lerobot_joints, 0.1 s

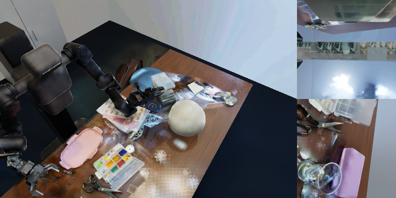R joints 21 -9 -24 -151 14 72 50, 362 -339 179, 79 19 -58, 23 -97 -1, 107. L joints -13 19 -23 -90 89 -82 26, 474 480 194, 47 88 -7, 3 6 100, 23. Camera 891 -300 1148, -36 53 -77, 82 57 1
{"right_j1.pos": 20.8, "right_j2.pos": -8.6, "right_j3.pos": -24.4, "right_j4.pos": -151.1, "right_j5.pos": 13.8, "right_j6.pos": 72.3, "right_j7.pos": 50.0, "right_grip.pos": 100, "left_j1.pos": -12.5, "left_j2.pos": 18.7, "left_j3.pos": -23.0, "left_j4.pos": -89.8, "left_j5.pos": 88.5, "left_j6.pos": -82.2, "left_j7.pos": 26.4, "left_grip.pos": 22}

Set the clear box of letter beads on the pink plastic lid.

{"right_j1.pos": 21.2, "right_j2.pos": -9.5, "right_j3.pos": -24.9, "right_j4.pos": -151.3, "right_j5.pos": 10.3, "right_j6.pos": 72.5, "right_j7.pos": 47.4, "right_grip.pos": 100, "left_j1.pos": -2.6, "left_j2.pos": 22.1, "left_j3.pos": -21.3, "left_j4.pos": -103.5, "left_j5.pos": 85.1, "left_j6.pos": -76.6, "left_j7.pos": 31.1, "left_grip.pos": 0}
